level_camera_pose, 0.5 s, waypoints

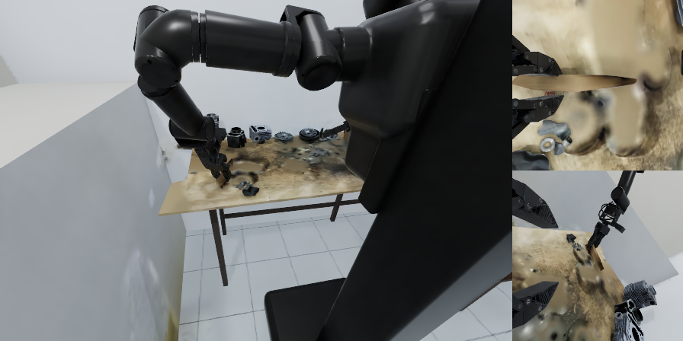R 331 369 864, -93 33 -17, 3 53 85, 84. L -150 522 722, 10 90 42, 97 -1 -22, 30. Camera 555, 0 55 83, 100 0 0
R583592466407533483503553585084 L462630431510590542597499478030

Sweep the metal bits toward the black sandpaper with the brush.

R583592466407533483503553585085 L470630428511590542597500476019
